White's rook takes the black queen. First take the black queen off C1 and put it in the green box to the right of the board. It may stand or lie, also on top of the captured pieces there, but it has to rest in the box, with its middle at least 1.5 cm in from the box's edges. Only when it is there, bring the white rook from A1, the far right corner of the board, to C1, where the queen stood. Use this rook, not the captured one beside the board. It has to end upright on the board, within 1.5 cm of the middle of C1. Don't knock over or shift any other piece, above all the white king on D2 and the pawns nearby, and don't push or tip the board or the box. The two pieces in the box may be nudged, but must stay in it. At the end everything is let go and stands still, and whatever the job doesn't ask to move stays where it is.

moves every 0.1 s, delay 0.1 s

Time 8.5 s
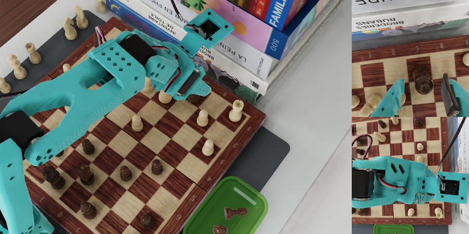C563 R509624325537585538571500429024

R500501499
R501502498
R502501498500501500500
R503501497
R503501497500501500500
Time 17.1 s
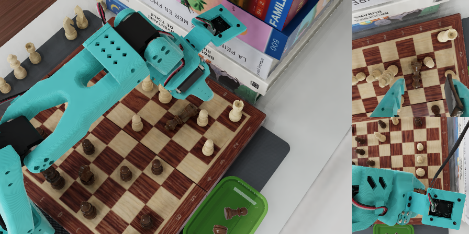C563 R508614318532590529564502423027

R491512498495500506500
R493513498497500504500
R494515497
R494514498
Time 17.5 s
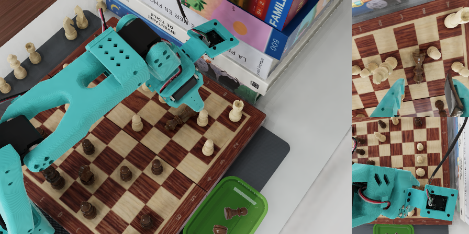C563 R505619316525594523563502422027

R495512499
R495511499
R495510499
R496508499
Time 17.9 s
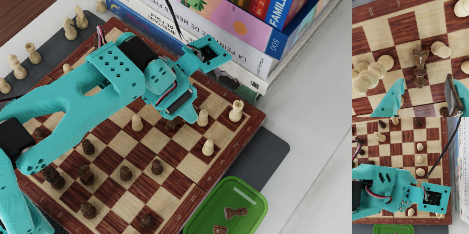C563 R503624315524595522563502422027

R497508499
R498508500
R498507500
R498507500
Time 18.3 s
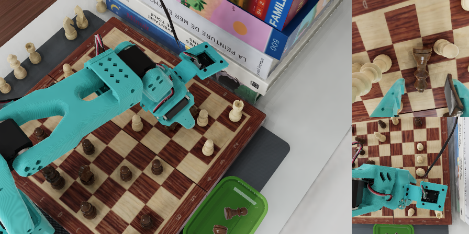C563 R503627315524594522563502422027

R498507500
R498506500
R498506500
R498505500
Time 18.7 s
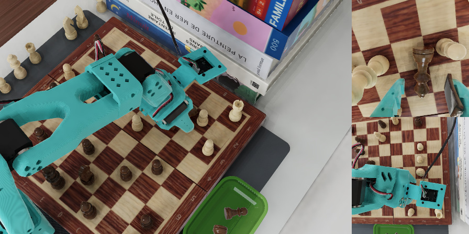C563 R502629314524594523563502422027

R498505500
R498505500
R499505500
R499505501
